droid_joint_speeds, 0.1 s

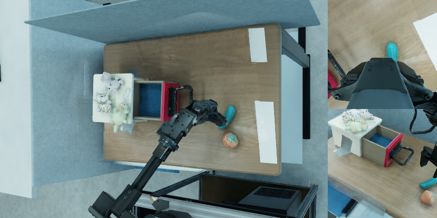R joints -24 27 2 2 60 0, 344 -145 64, 1 1 -100, -41 -91 -1, 46. Camera 380 -479 913, -3 50 -87, 5 -86 -50

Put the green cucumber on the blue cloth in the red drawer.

[-0.07, 0.02, 0.02, 0.00, -0.07, 0.05, 0.12]
